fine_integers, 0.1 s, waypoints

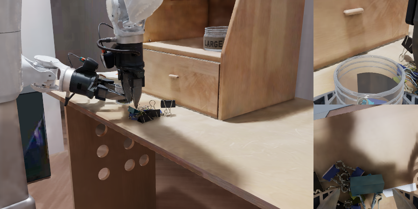R 355 -12 39, 1 0 -100, 24 97 0, 52. L 381 73 35, 69 -68 -26, -70 -71 0, 50. Camera -197 -792 323, 61 74 -29, 77 -64 -1
35469,-1157,3896,3725,31089,19,5161,38104,7290,3507,20134,-8275,15471,4975

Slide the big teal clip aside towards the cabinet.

35314,-1057,3396,3808,31149,-68,5246,38131,7298,3601,20129,-8287,15488,883
